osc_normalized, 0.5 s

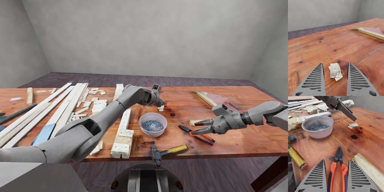R 248 -280 53, 39 60 -69, 83 -56 -1, 73. L 481 -99 79, 69 -40 -60, -50 -86 -1, 76. Base. Camera -241 27 580, 85 0 -53, 0 -100 1

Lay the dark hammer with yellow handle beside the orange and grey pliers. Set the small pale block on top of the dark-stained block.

[-0.281, 0.398, 0.148, -0.003, 0.003, 0.448, -0.23, -0.515, 0.615, 0.195, -0.014, -0.007, -0.219, -0.30, 0.000, 0.000, 0.000]
